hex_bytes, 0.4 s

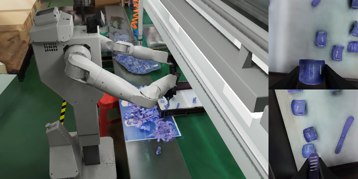R 259 1196 1622, 2 97 24, 100 0 -6, 14. L 327 1197 1824, 8 93 -37, -97 -1 -24, 38. Camera 1304, 0 56 83, 100 0 0

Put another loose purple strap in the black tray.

8D19779457ED80C88EFFF8776A79D686E7F36CAD49
